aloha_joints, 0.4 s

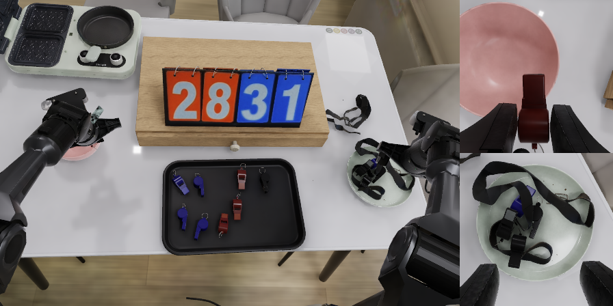R joints -31 95 -77 -1 55 -1, 336 -498 151, 26 -19 -95, -50 -87 4, 62. L joints -13 107 -80 12 44 -40, 436 222 119, 41 9 -91, 30 -95 4, 22. Camera -9 -8 869, 47 -11 -88, -6 -99 10
[-0.232, 1.871, -1.391, 0.216, 0.762, -0.696, 0.27, -0.549, 1.663, -1.348, -0.012, 0.966, -0.011, 0.74]

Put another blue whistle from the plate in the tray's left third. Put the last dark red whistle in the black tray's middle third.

[-0.232, 1.871, -1.391, 0.216, 0.762, -0.696, 0.00, -0.589, 1.704, -1.398, 0.040, 0.993, -0.038, 0.75]
